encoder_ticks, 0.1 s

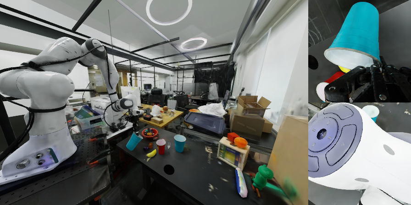R joints 51 40 -30 -136 9 163 22, 440 71 137, -3 -31 -95, 11 94 -31, 8. Camera 175 -564 559, 57 80 -21, 81 -58 -1
2628,2499,1705,495,2150,3897,2301,8

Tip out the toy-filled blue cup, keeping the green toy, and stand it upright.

2839,2571,1589,477,2214,3921,2589,0
